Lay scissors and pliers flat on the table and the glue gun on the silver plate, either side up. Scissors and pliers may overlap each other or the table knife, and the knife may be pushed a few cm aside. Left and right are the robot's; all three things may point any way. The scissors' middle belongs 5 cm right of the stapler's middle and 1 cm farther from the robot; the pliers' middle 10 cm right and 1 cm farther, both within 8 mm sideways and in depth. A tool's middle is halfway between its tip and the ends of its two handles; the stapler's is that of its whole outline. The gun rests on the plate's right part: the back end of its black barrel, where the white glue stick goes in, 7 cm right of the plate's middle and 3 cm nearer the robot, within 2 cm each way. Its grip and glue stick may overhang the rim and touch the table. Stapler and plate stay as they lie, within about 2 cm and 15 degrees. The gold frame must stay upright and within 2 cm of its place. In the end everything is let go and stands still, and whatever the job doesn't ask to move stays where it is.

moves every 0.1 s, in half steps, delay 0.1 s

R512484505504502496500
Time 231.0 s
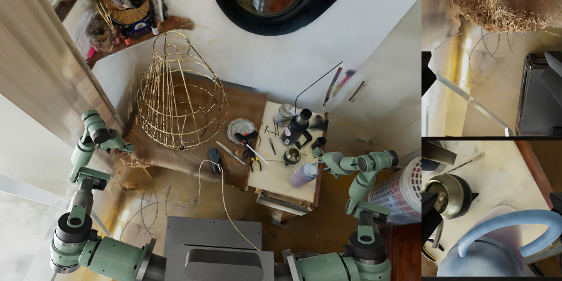C568 R626790340499595531569523431077e649778289 L402791349500600498600500495077e372768316

R525464515510504491500 L504504498
R535450522511504489500 L504504498
R540442526513504487500e554450527 L502502498
R502436538514502495500e533444544 L502502498
R467434550512498501500 L504502498
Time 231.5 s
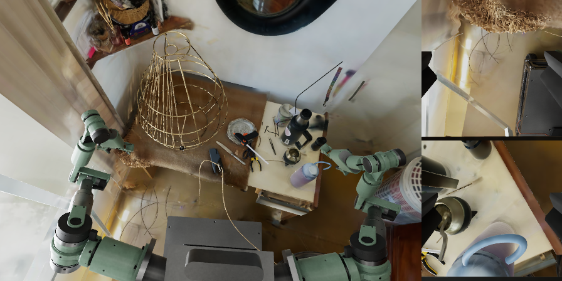C568 R633780343507592537569522431077e654771294 L402791349500600498600500495076e372768316

R439436560510496505500
R429438560510496507500
R425438561510498507500e466448564
R425438561510498507500e471444560
R429440558508494508500
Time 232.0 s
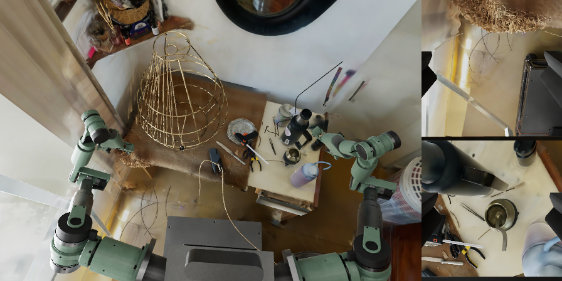C568 R617765357502589545569532435077e647759311 L402791349500600498600500495076e372768316

R429442556509496510500
R444454543508498508500
R460464532506498504500
R479480519e497480514
R492492508e508488506
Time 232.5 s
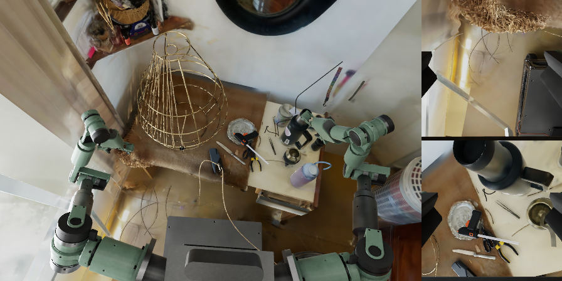C568 R603754368495586550569539439077e638751320 L402791349500600498600500495076e372768316

hold
hold
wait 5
R496500504500502502500e496500500
R485502519496506506500e484504503
R472506538495510512500e468506506
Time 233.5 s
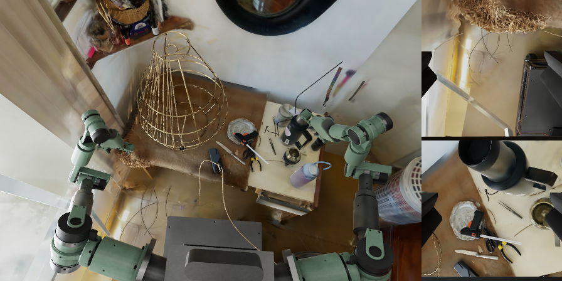C568 R602753369495586550568540438077e638750321 L402791349500600498600500495076e372768316

R461514552491514517500e452510507
R452524563487518519500e438510508
R444536571485522519500e426510508
R438554574483524517500e418512505
R436574570479524511500e410510503
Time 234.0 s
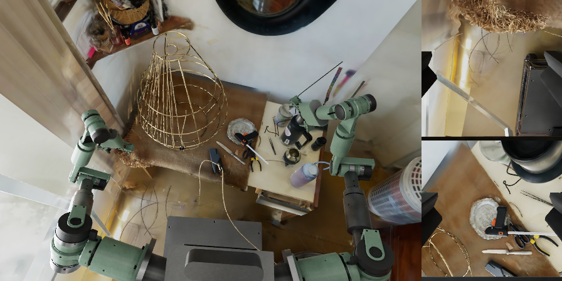C568 R591760385489590542550542424077e623752323 L402791349500600498600500495076e372768316

R433594560476522505500e404506500
R431610544476520499500e401506494
R427620526475516491500e401502490
R430626508475510485500e405498488
R433624490477506481500e409498483
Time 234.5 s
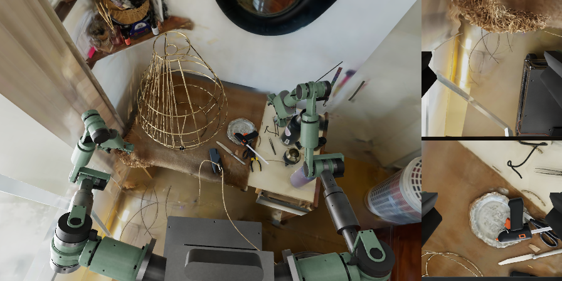C568 R574788397496597523534523409077e599754322 L402791349500600498600500495076e372768316

R438618476479500479500e415498479
R444606465483496479500e424498476
R454590463487494479500e437498478
R464570464491492483500e449498481
R474548471493492486500e463498484
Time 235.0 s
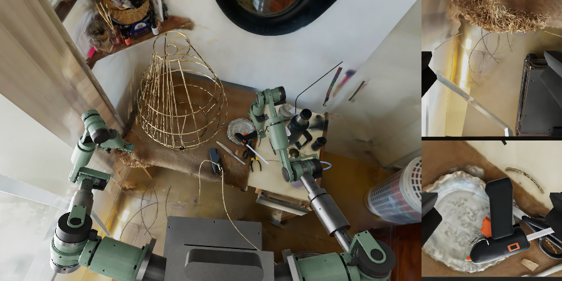C568 R560815390514599508537502407077e580753317 L402791349500600498600500495076e372768316

R485528483496494492500e477496491
R494510494e490498497
hold
hold
hold
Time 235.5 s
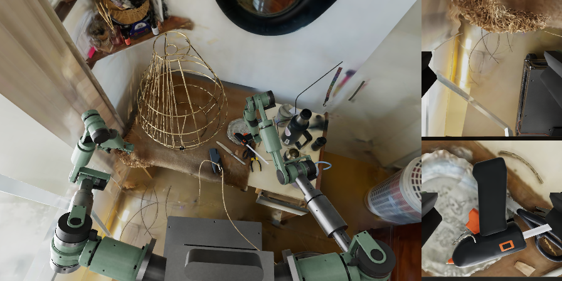C568 R557821387519598506540498408077e575753315 L402791349500600498600500495076e372768316

hold
R500508500504500496476
R500518502508500494476
R500522502508500496482
R504520500506500498500
R502514500504500498506
R502514500
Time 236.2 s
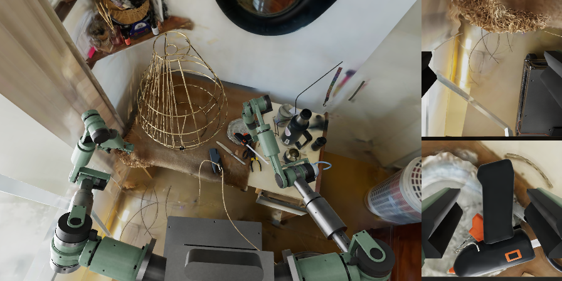C568 R557824389522597511540502408051e574756312 L402791349500600498600500495076e372768316

R504514502
R504512502
R502508500
R502508500e512500507
R502510502e512500507
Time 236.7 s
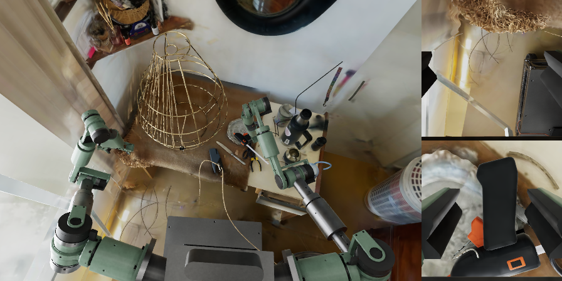C568 R557826389522597512540502409051e574757312 L402791349500600498600500495076e372768316

R504506502
R500502500500500500460
R500500500500500500460
R500500500500500500460
R500500500500500500466
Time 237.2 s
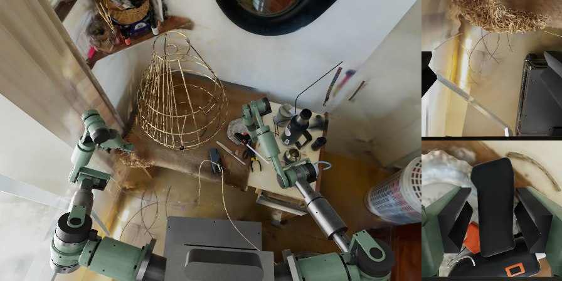C568 R558828389522597512540502409035e576758312 L402791349500600498600500495076e372768316

R500500500500500500466
R500500500500500500466
R502494502
R506488506
R508480508
R510478507
R506486506
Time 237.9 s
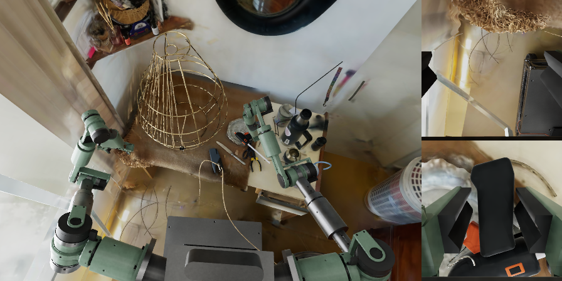C568 R560826389523597511540501408035e577757313 L402791349500600498600500495076e372768316

R502496504
hold
hold
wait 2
R502500508500494500490
R505500518500488500490
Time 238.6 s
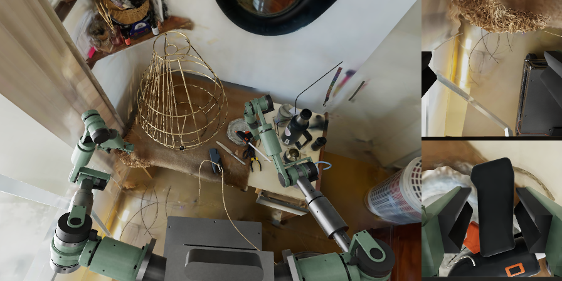C568 R560825390523597512541501409035e577756314 L402791349500600498600500495076e372768316

R507500524500488500490
R507500524500488500490
R507500524500486500490
R507500524500486500490
R507500524500488500490
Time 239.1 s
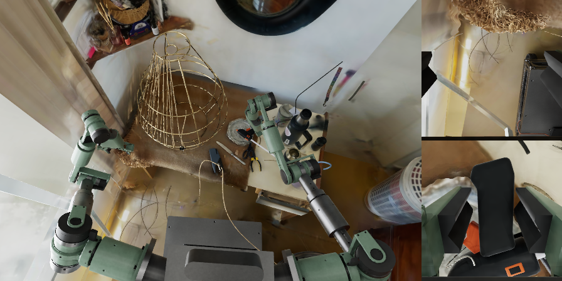C568 R562825396521597514552501414035e579754316 L402791349500600498600500495076e372768316

R507500524500488500490
R507500524500486500490
R508500526500486500490
R507504522500490500490
R505508518500492500490
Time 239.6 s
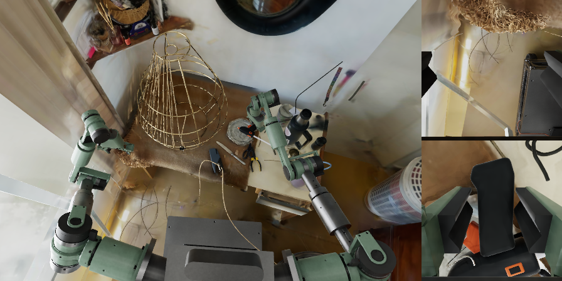C568 R564825402519597516562501421035e581751319 L402791349500600498600500495076e372768316

R503512510
R502514504
R500508500500498500514
R500502500500498500512
R500500500500500500512
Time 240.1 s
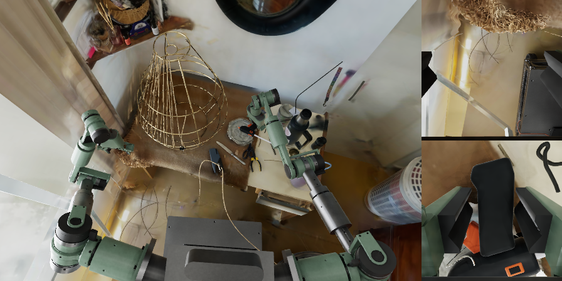C568 R564827404518597517565501424038e582750320 L402791349500600498600500495076e372768316

R500500500500500500506
hold
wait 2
R500478500
R500454502
R500446500500500500529
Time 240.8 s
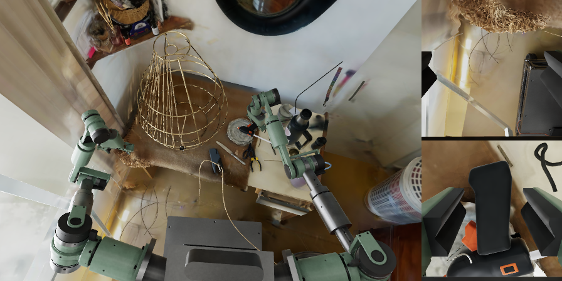C568 R564825404518597517565501424046e582750320 L402791349500600498600500495076e372768316

R500444500502500500529
R500468500502500500521
R500492500
hold
hold
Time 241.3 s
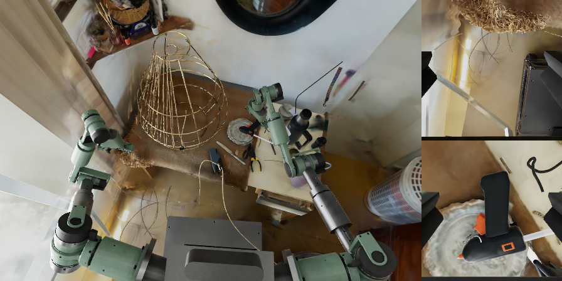C568 R564815404518597518565502424075e581748320 L402791349500600498600500495076e372768316

hold
R495504490496496500500e498500500
R486512463488484497500e494510492
R474518429480470493500e485526481
R462524400474458494500e480538469
R457526384470452494500e480546463
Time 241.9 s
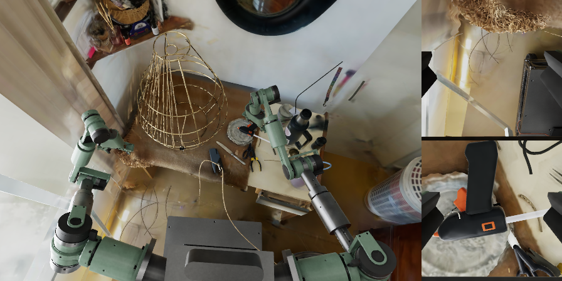C568 R560818394519598511577492436075e580751318 L402791349500600498600500495076e372768316

R459524378470450496500e478544461
R463516386472454498500e480540463
R470510408476464499500e484528471
R483504443486478501500e489516483
R493502478494492500500e496508492
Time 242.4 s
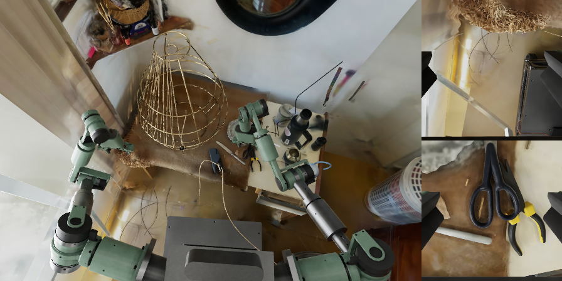C568 R551822367520598494594479475075e575760310 L402791349500600498600500495076e372768316

R500502496
hold
hold
hold
R500510496
R502520494
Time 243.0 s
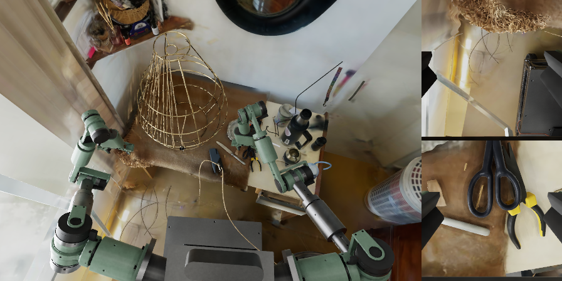C568 R551823365520598493595479477075e575761309 L402791349500600498600500495076e372768316

R502524496502500500500
R504524496
R504524496
R504524496
R506522498e518514497
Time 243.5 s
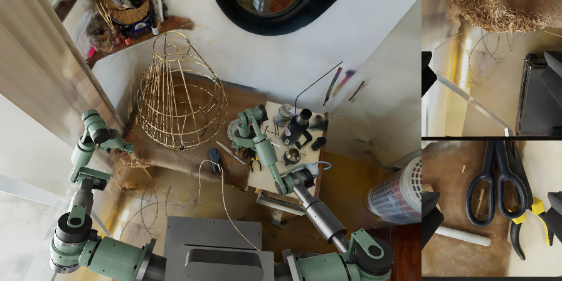C568 R551828364520598494595479477075e576764307 L402791349500600498600500495076e372768316

R506522498e520512499
R506518500
R504514500
R502508500502500502460
R500502500500500502460
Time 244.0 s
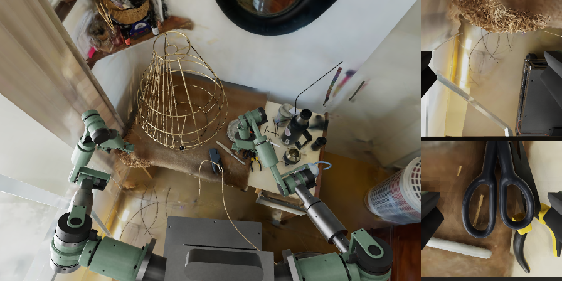C568 R552833364520598494595479477070e578766306 L402791349500600498600500495076e372768316

R500500500500500500460
R500500500500500500460
R500500500500500500460
R500500500500500500460
R500494494496504500490
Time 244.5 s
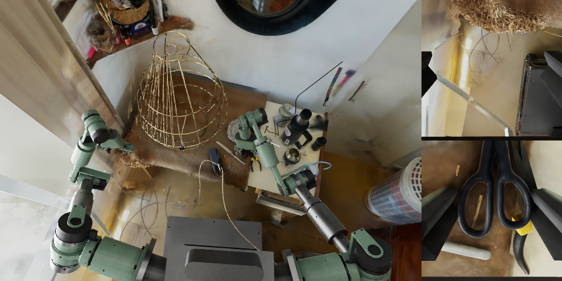C568 R552833364520598494595480477055e578766306 L402791349500600498600500495076e372768316

R499488490490508503490
R497486484488510503490
R497484480490510503490
R493486478492508502490
R491490479494506502490
